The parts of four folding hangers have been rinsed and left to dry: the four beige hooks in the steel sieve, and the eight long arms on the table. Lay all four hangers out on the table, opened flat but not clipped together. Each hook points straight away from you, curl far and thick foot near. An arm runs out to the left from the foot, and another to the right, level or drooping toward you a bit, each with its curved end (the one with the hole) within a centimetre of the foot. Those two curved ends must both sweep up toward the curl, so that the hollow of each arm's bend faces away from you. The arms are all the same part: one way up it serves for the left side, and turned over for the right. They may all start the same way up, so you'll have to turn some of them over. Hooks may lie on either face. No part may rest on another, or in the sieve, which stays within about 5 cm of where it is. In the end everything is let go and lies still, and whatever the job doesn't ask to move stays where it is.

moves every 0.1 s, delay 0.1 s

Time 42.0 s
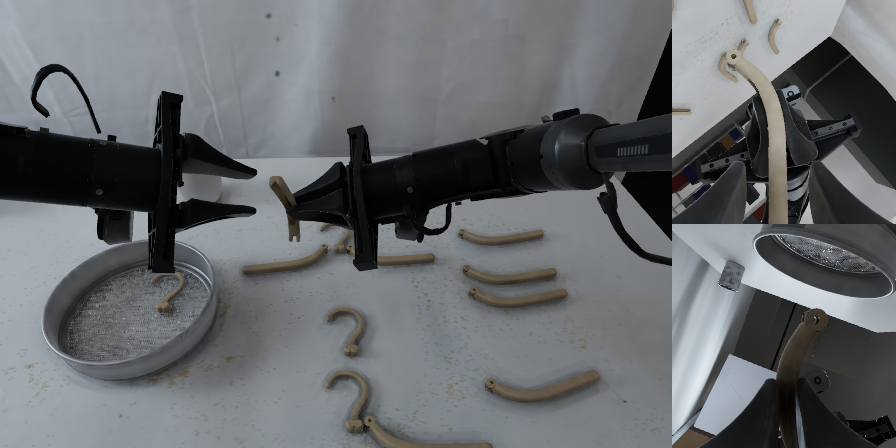C541 R491576350406532511501538407012 L483566343585540535499436577031

R497499501 L504498498
R499499501 L503498499
L503498498
L503498498
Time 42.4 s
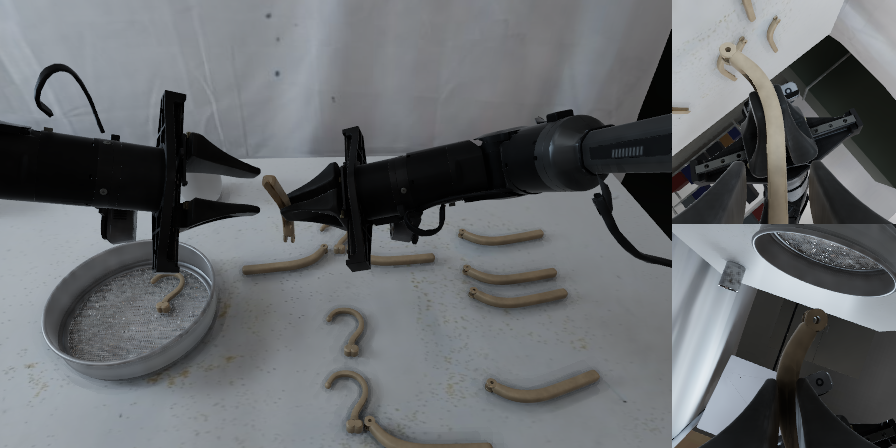C541 R490575350406531512501537407012 L484565343585539535499436577031

L503498498
L502499498
L501499498
L501500499
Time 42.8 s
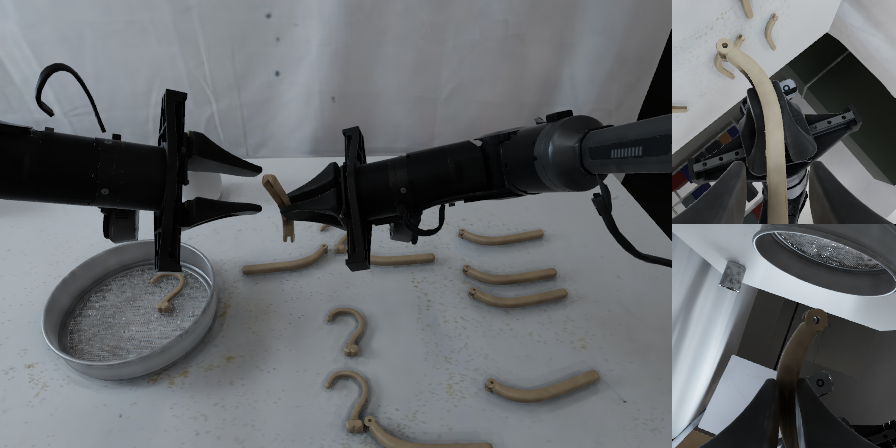C541 R490575350406531512500537407012 L484565343585539535498435576031

hold
L503498499499501499500
L504497500498502499500
L509499503496501499500
L513501507495501499500
L516504508
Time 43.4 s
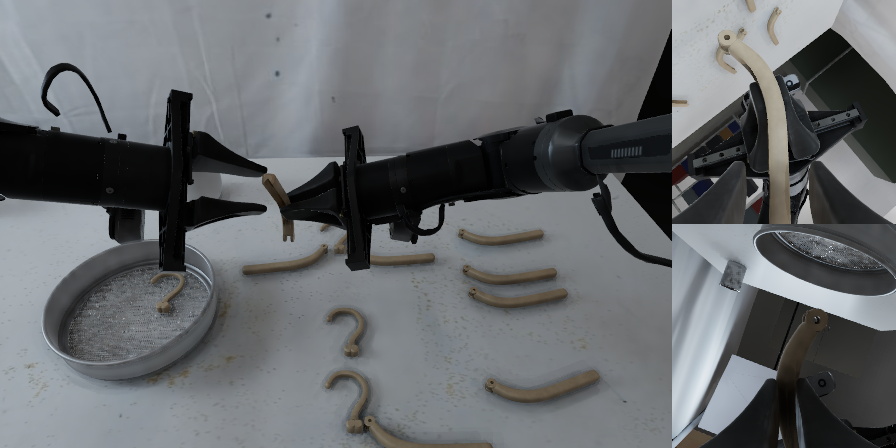C541 R490575350406531512500537407012 L487565343587538532498438578031

L517505509500500500500
L512504509
L507502509
L502499508502498501468
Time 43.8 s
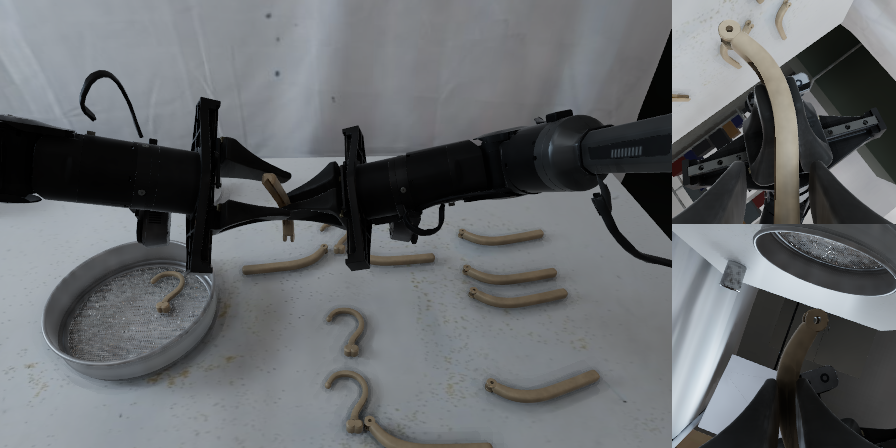C541 R490575350406531512500537407012 L491567344587538530499439580031

L500498507502498501468
L499497507502499501483
L500498505501499501489
L500498505501499501489
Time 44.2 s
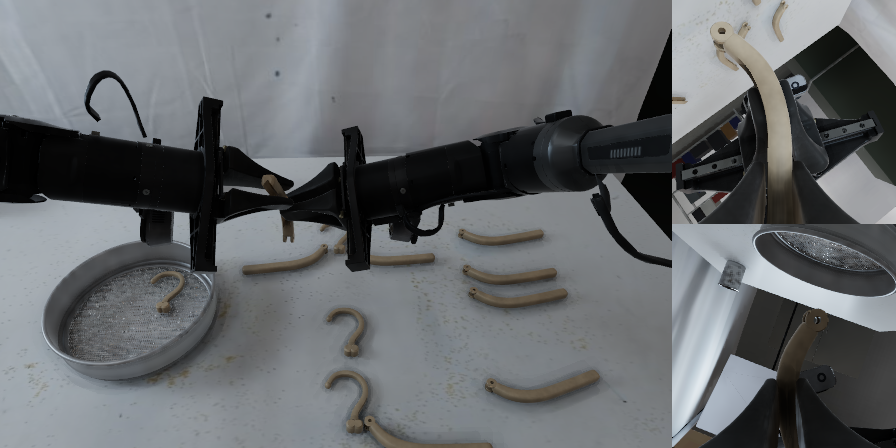C541 R490576350406531512501537407012 L492567344587538531499439579012

L500498505502499501489
R500500500500500500519 L499498504
R499500500500500500519 L499498504
R499500499499500500515 L499499503
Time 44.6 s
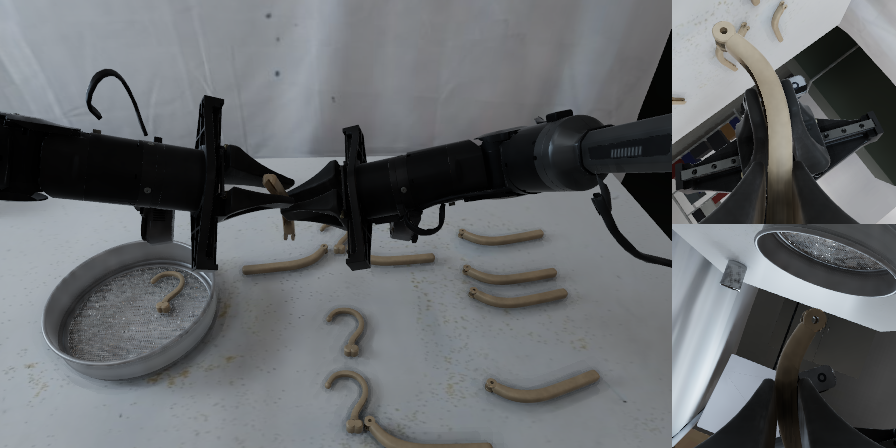C541 R490575350406531512500537407021 L492567345587538531499439579012

hold
R504499498 L496498496
R509497496501498500500 L493496493499502500490
R517495493501498499500 L485495488
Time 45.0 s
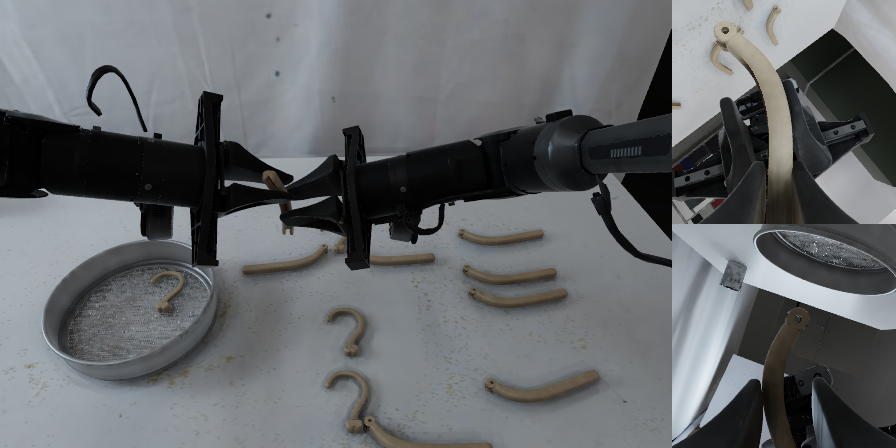C541 R490575350406531512500536407029 L492567346586539532499438578012

R525494491502497498500 L479493484
R527496495509496495500 L482497483503505503490
R524499499516494493500 L488503484507507507490
R525511505528488488500 L496517485516514514490
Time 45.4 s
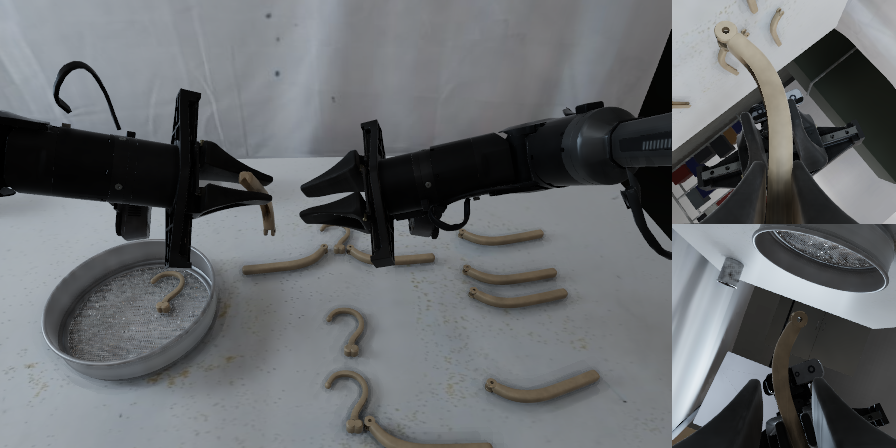C541 R496573349406532510503540408029 L486566344586540531502436577012

R527520509538483483500 L501528485522518519490
R535527513549476478500 L503536483530526524490
R542533515555471474500 L503543482535531528490
R549535515558465471500 L501545482539536529490
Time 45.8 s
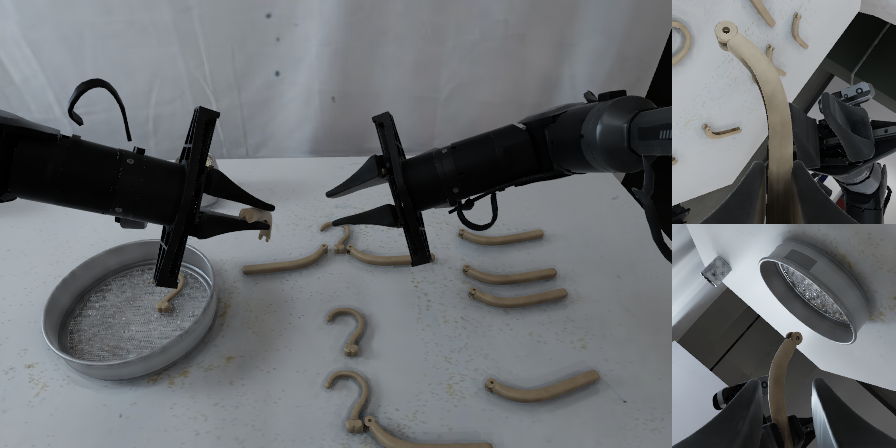C541 R504578352410543508528571435029 L487573340583550525531422554012

R554535515558462470500 L499544482540539529490
R559534514555457470500 L497543482540542528490
R563534513553455470500 L496542481539544528490
R568533511549451469500 L494541482538547526490
